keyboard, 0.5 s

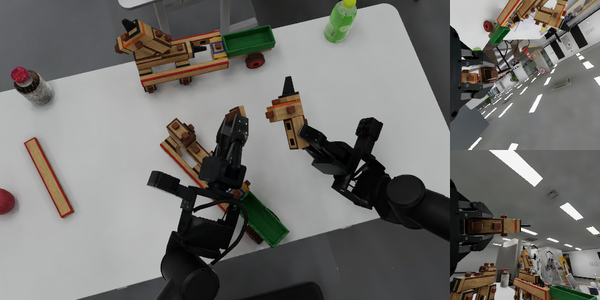R 152 813 270, -78 -47 41, -41 88 22, 31. L 20 757 271, 26 -12 96, 48 -84 -24, 32. Camera 1045, 0 96 28, 100 0 0

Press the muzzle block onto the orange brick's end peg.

R> x31 L> d26 f5 s3 i1 q1 l4 x32
